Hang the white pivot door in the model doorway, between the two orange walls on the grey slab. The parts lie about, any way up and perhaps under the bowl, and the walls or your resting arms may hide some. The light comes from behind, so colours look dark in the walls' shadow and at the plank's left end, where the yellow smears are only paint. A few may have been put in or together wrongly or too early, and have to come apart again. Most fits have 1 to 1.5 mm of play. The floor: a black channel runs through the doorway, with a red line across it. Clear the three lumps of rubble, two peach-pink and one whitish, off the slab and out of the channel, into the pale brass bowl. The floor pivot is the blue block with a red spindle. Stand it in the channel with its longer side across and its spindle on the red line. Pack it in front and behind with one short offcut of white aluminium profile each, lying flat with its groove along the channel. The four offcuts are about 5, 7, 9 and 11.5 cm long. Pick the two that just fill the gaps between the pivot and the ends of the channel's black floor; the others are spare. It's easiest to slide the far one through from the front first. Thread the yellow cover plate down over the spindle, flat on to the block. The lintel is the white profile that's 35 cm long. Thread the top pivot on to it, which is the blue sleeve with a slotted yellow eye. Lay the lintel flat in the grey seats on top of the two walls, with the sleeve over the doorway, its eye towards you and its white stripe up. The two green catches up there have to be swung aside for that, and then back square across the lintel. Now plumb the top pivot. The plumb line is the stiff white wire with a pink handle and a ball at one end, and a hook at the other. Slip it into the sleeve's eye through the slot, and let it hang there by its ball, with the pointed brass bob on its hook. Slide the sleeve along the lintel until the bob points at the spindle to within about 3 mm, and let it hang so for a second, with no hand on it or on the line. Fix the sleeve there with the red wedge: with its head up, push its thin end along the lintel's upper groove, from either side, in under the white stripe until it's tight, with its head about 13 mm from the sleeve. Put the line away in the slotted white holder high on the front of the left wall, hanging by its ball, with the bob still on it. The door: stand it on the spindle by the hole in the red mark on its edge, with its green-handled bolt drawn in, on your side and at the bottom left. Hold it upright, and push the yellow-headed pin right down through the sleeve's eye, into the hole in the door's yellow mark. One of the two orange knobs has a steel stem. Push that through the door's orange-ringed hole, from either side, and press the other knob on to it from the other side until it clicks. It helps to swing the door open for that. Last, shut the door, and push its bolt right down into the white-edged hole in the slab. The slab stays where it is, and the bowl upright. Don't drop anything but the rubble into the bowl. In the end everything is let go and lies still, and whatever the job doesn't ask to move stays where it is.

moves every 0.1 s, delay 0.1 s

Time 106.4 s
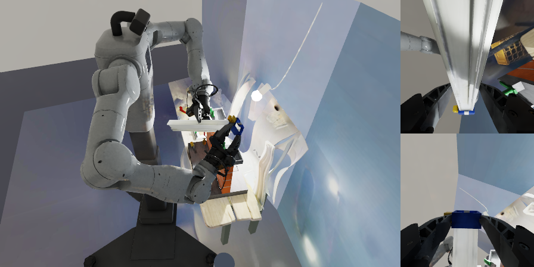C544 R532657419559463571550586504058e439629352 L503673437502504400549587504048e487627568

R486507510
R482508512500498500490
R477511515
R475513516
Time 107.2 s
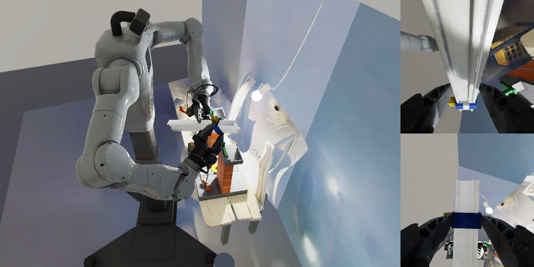C544 R516665428558463572550586504058e437630352 L503673437502504400549587504048e487627568

R474513516
R476512515
R486507510500500501514
R494503504500500501514
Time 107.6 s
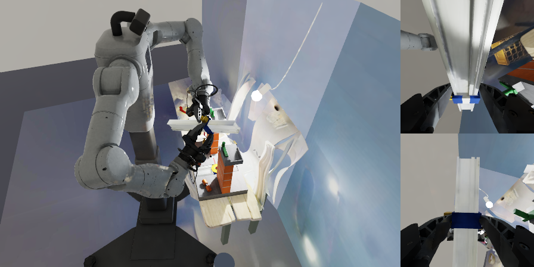C544 R508670434558463572550586504058e436632353 L502673437502504400549587504048e487627568

R498500501500500500512
hold
hold
hold
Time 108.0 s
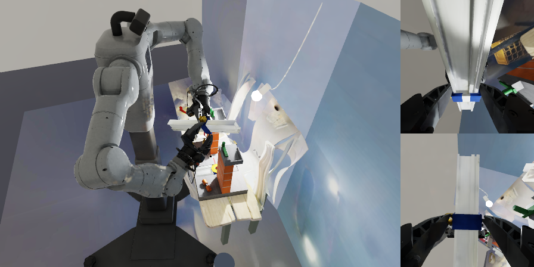C544 R507670435559463572550587504071e435632353 L503673438502504400549587505048e487627568

hold
R495503495
R490506489
R489509485
R489509485
R494506491
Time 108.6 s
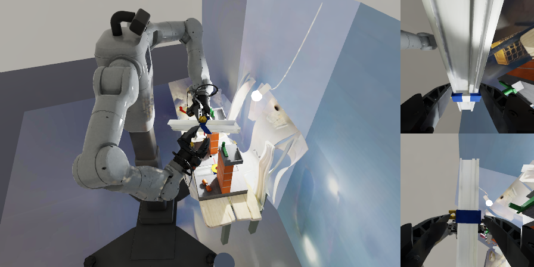C544 R503672431558462572550586505071e435631352 L503673438502504400549587505048e487627568

R499503497
hold
hold
L505499504508502497490
L510498509516504494490
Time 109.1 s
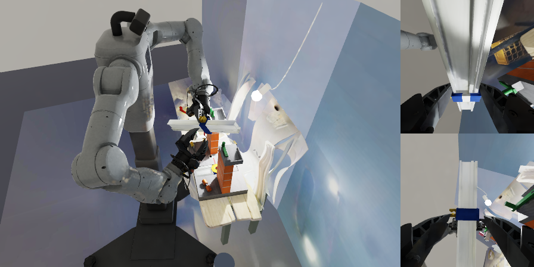C544 R502673429558463572550587504071e435631352 L503673438501506400549587506048e487625568

L517494513521507490490
L519494514525510489490
R511503498495497498460 L522494515525511487490
R522505496490495497460 L524494515524513486490
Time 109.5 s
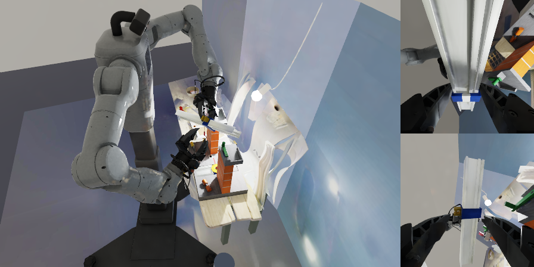C544 R502674429558464573550587503064e435630352 L507673443492538408561575526048e488611568

R525503495482492492465 L526498515523514486490
R520502496475489490484 L530501514522515485490
R518501495472489489494 L533508515520515483490
R515500497472488489500 L537513516518515482490e512485473
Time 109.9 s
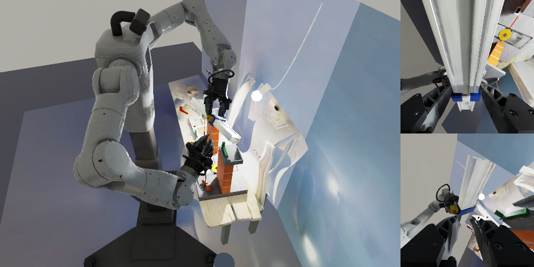C544 R510677428544483588558580486023e437626351 L516674449484569429581550530048e493597560

R513500498473487489500 L537524516516514480490e511493477
R512499499473487488500 L537529513513512477490
R512499500473488489500 L523533509509508477490
R511498501473488489500 L512534505505504478490
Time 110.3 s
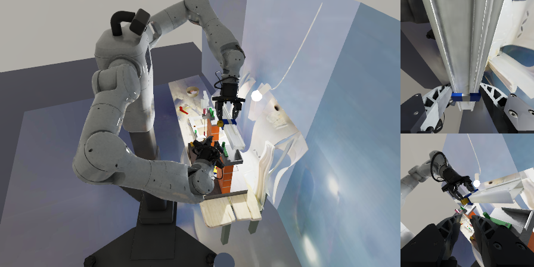C544 R514679427526517595573561469023e438619350 L531684455497586449597515520048e497594551

R510498502473487488500 L498531502502502489490
R511498503473487489500 L494527501
R511497504474487489500 L499516501
R510496505474487488500 L501506502
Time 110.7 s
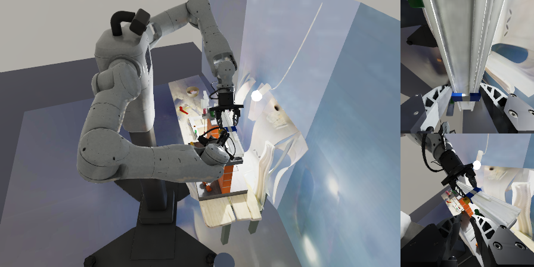C544 R518682426514553584586535463023e440618350 L531695456508587451599500517048e498597550

R509497505474487489500 L503501501
R509497506475486489500e519524506 L503501501
R508496507478487490500e520523507 L503501501
R506497507481490492500 L502501501
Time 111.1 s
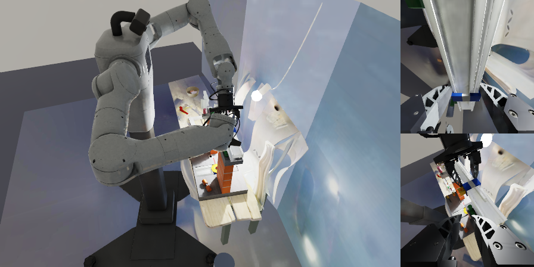C544 R521683425510580559596509472023e445624352 L531696456508587451599500517048e498597550

R503497506490494495500 L502501501
R501496507499497498500
R500499502
hold
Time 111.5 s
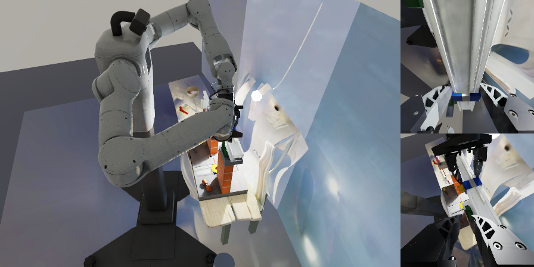C544 R522682427511587549597500478023e450627353 L531696456509587451598500517048e498597550

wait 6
L500503501499500500490
L500507502
L496506501
L492502499
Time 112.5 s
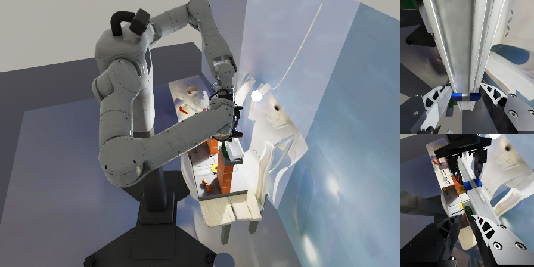C544 R522682427511586549598500478023e450627353 L532697456509586450598500518048e498598551

L492504498497500500490
L496508499495500500490
L498507504
L498503507
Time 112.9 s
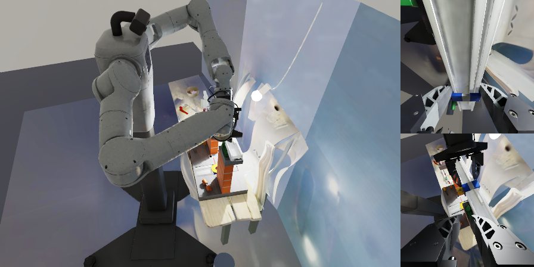C544 R522682427511586549598500478023e450627353 L530699456510584447598500518048e498600552

L499502504502500500490
L499505501503501500490
L500506499503501500490
L501506498503500501490
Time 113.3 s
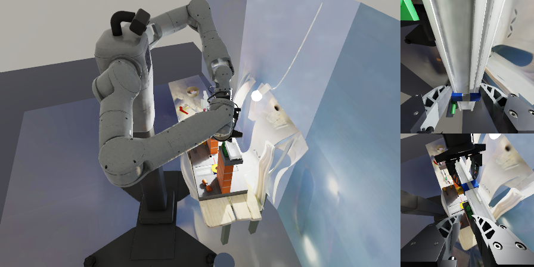C544 R522682427511586549598500478023e450627353 L530701457509585449598500518048e498601552

L501504499
hold
hold
hold
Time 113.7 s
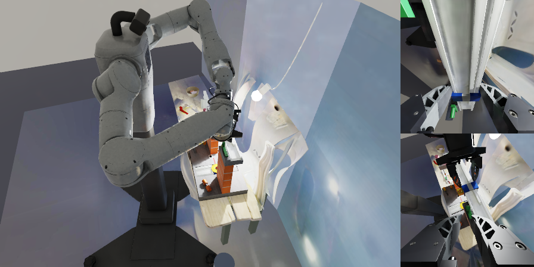C544 R522682427511586549598500478023e450628354 L530702457508587451598501518048e499601550

R502511507 L501500500500500500516
R505522513 L501500500500500500516
R503526516 L500488506500500499513
R502524514 L496476513
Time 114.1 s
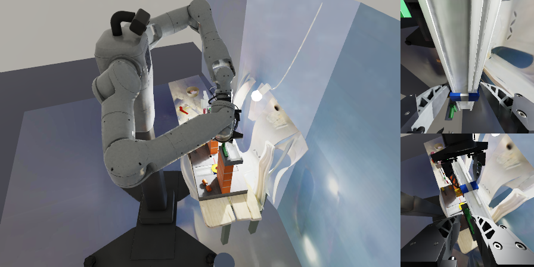C544 R524686429512587549598499478023e452630355 L530702457509587451598501518061e499601550

R501521512 L493473518504498501460
R501519510 L491476521507496503460
R507511506500507501489 L485482525512491505473
R512504502500514501489 L480487531518485507492
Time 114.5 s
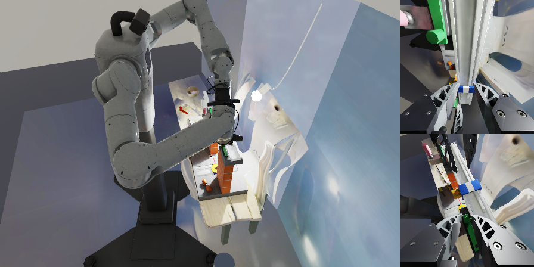C544 R525695435512587549597500476020e455636357 L528693466509591458597502525027e494593556

R515500500500516500494 L477490529519487508500
R517500497500517500500 L480491527518489507500
R516500495500517500500 L483493525516489506500e496464475
R514500494500517500500 L483495525516489505500e494460468
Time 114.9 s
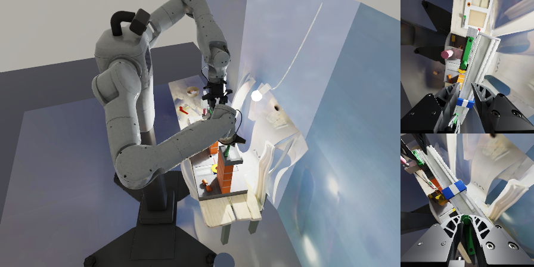C544 R532695434523587544589500454013e455640359 L519689478503599484589504546023e493585553

R511500493500515500500 L491503521513492502500
R510500492500513500500 L495511513508496502500
R510500487499514499500 L496518506503498502500e504496481
R510500486499514499500 L498521503e505499482
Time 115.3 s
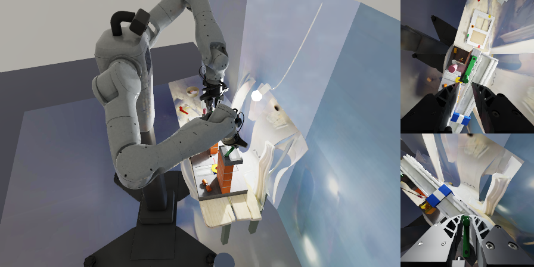C544 R537695432532586539577501436013e455639359 L516691484500600499583501555023e492577544

R508500485499515500500 L505513506502493500489
R508500484499516500500e498493497 L511505506501486501489
R506500483499515500500 L516501509501483500494
R504500483499515500500 L517501512501482499500
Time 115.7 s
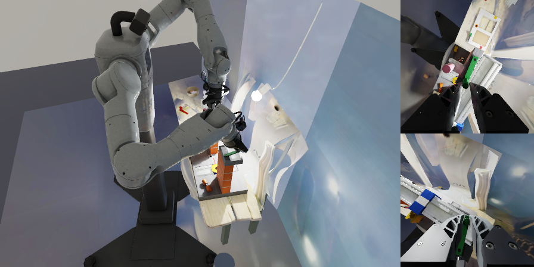C544 R540695426540586531560501420013e454636357 L519695485499600499575502566013e493576539

R502500490499509500500 L514501515501482500500
R500500496e501489497 L512501517501482500500e497494497
R500500498499499500507e503485496 L510501520502481500500e496493499
R500500498499497500508 L508501522502481500500
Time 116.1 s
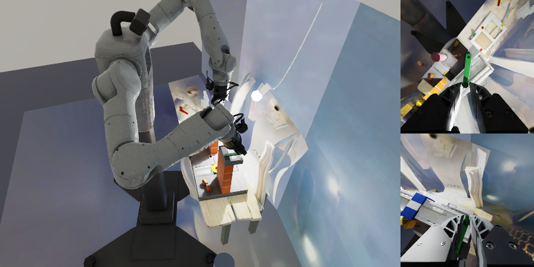C544 R541695424543586527552501415014e454635357 L525695490500600498554501584013e493575539

R497493496500499500505 L503501522501482501500
R494487492 L500501523501482501500
R493483492499502499500 L497501521501483501500
R493483492e493481493 L494502519501484502500
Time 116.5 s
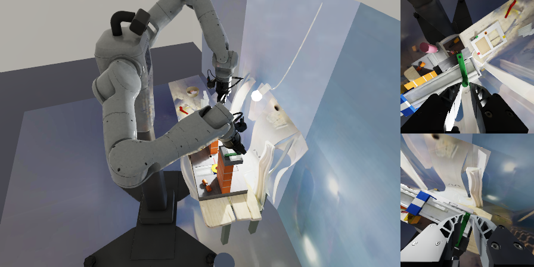C544 R539692423542586527553501415020e453631355 L528695498501600499528501596013e491573541

R495490495e497485495 L494502512501491502500
R500496496 L494502505
L494502502501502501507
L494502500501503501507
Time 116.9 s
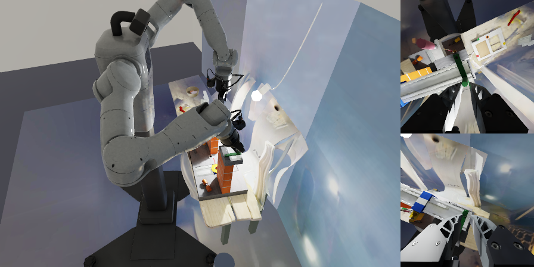C544 R538689421543586526552500415020e451627354 L528695501501600499518501598014e490572542

L494494500500502502505
L497486501500500501500
L499481501
Re502492499 L498481501500499500500
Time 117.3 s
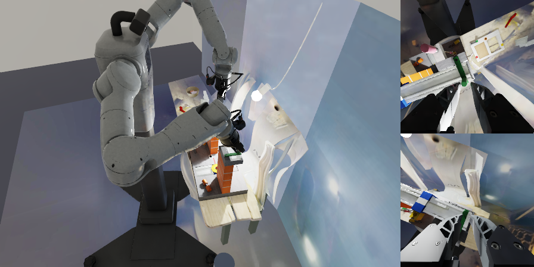C544 R538689421543586526552500415020e451627354 L527692501500600500519500598019e488571543

Re502492499 L499488501
R501498498 L499496500
L498500500
L498500500
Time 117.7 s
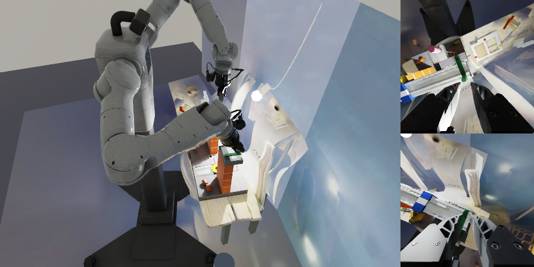C544 R538689421543586526552500415020e452625353 L527688502500600500518500598019e486568543

L498500500
L498500500
L498500500
hold
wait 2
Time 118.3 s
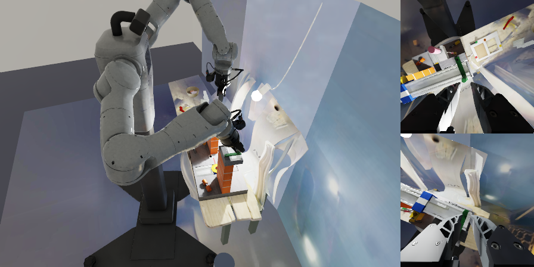C544 R538689421543586526552500415020e452625353 L526688502500600500518500598019e486568544

hold
R491491510501495499515 L493498510499491500500
R483482521502490497515 L486496520498482501500
R476484537503485495509 L479502531498475502500
R471490550505482494500 L476508536498471502500
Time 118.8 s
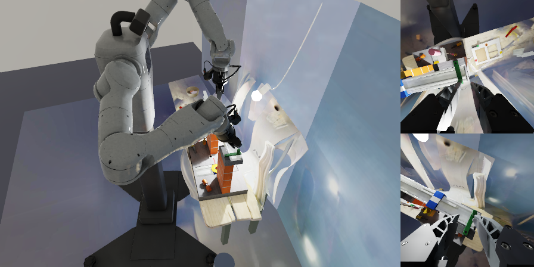C544 R533685428542585532560500420034e451624353 L523687507499600497500503600019e482567548

R466497558506480496500 L472517539498469502513
R465501559505481497500 L471523539498469502513
R465502560506481497500 L469527539497469503508
R465502561507481497500 L470529539497469503500e480519538
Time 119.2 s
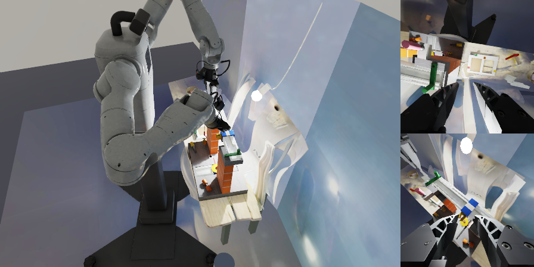C544 R520683450537579549580500439035e453627354 L512695522499600493456506590032e475568561

R466503560507481497500 L469531539497468503500e478521537
R465503561506481497500 L469532538496468503500
R471504550505484497500 L469532539497469502500
R477503541504486498500 L469533539497468502500
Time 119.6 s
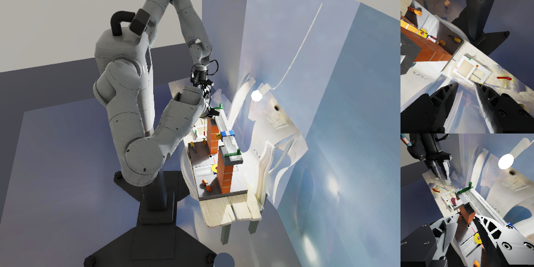C544 R507684473526572564593500462035e461635359 L501707538501599488421509561033e466577575

R489502522502493499500 L469533538496468503500
R498500508 L470533540497468503500
Re504492499 L471534541498468502500e485517513
Re505490498 L470534540497468502500e489517511
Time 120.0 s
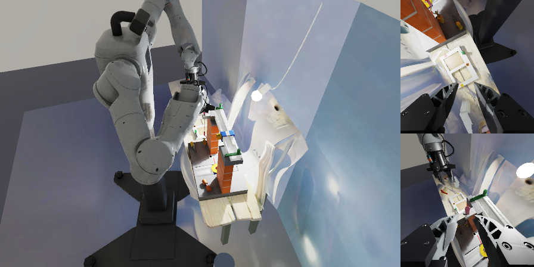C544 R503685482521570568596500471035e465638363 L490720552506598483402509518033e456585584

R502500498 L469535541497469503500
R502500499 L469536541497469503500
L470535541497468502500
L470534541497468502500e489525509
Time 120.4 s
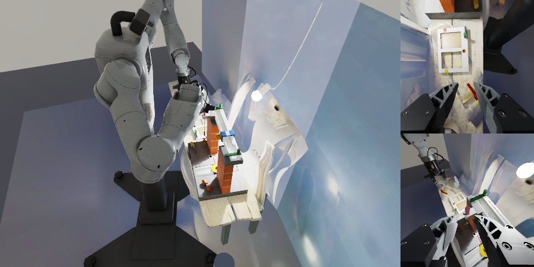C544 R503685481521570568596500471035e467636363 L479734567512597481404506472033e450594589

L472533540497469502500e490526507
Re503493499 L471533539497470503500
Re504492499 L476527532498475502500
R502500499 L481522525498479501500
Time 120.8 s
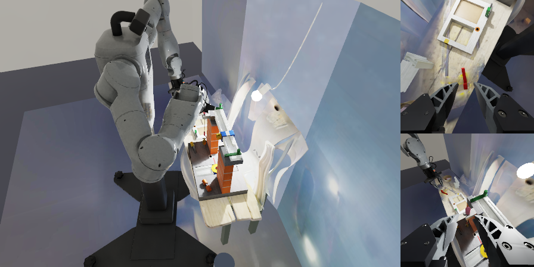C544 R503685482521570568596500471035e467635363 L469747581518597482426501433033e445605592

R502500499 L490512514499489501500
L495504506
L500500502
hold
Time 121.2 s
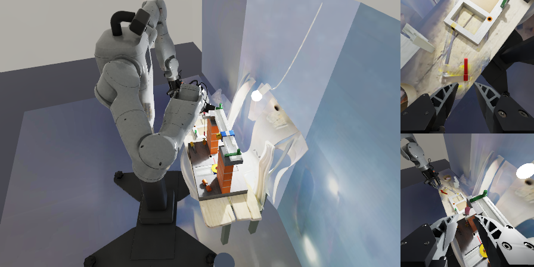C544 R503685482521570568596499471035e468634363 L465751586519597483436499423033e441610593

hold
R503507506 L502510500
R506514514501499500500 L505520498
R505517518 L507523497
R503518517 L508521498
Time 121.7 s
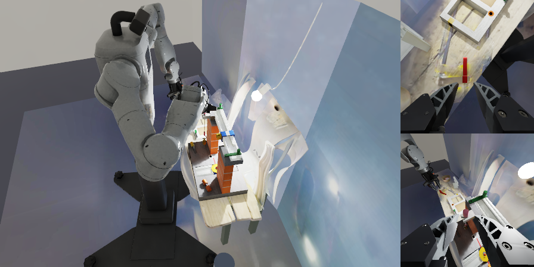C544 R505688485521570568596499471035e470637365 L466757585518597483435499424033e437615594

R501512513 L506515499
R500508509 L505510499
R501504504 L503504501
R500502502 L502501501
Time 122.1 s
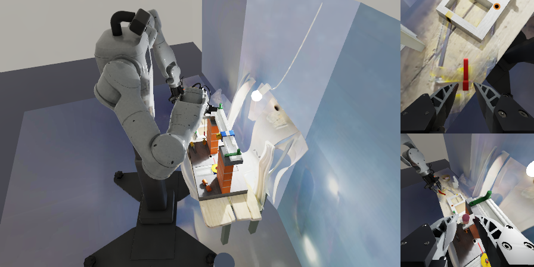C544 R506692489521570569596500472035e473640369 L467762584519597483436499423033e432623593

R499500501500500500465 L501500501500500499467
R499500501500500500465 L501500501500500499467
R498500501500500500480 L499500501500500500481
R500500501500500500487 L499501501500500501490
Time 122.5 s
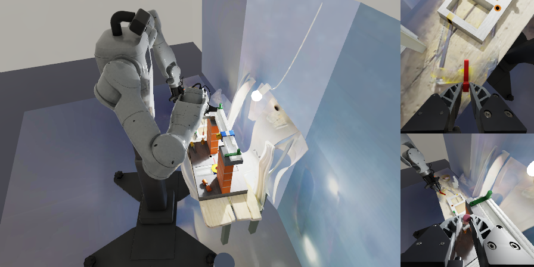C544 R506693489521570569596500471015e473640369 L468762584520596483436500423011e432623593

R500500501500500500487 L499501501501500501490
R500500501500500500487 L499501501501500500490
hold
hold
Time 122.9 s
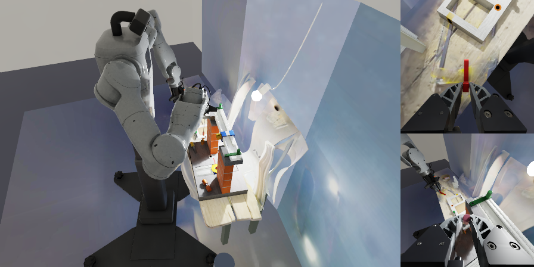C544 R506693489521570568596500471015e473640369 L468762584520597483435500424011e432623593

L498501500
L498501500
L498500500
L498500500
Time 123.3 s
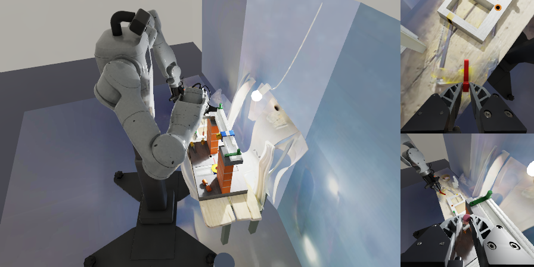C544 R506693489521570568596500471015e473640369 L468762584520597483435500424011e432623593

L498501500
L498501500
L498501500
L498501500
L498501500
L498501500
L498500500
R500497500 L498487500
R500494500 L498473500
R500492501 L503465490499503501490
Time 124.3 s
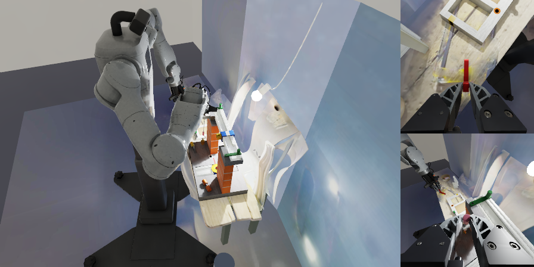C544 R506692489521570568596500471015e473640369 L469759585521596484436501423011e435619593

R500492500 L505464478498505502490
R493494499 L511460464498507501490
R486496497 L515458456497509501490e539456487
R482498495e495493493 L518457451496509502490e538458483
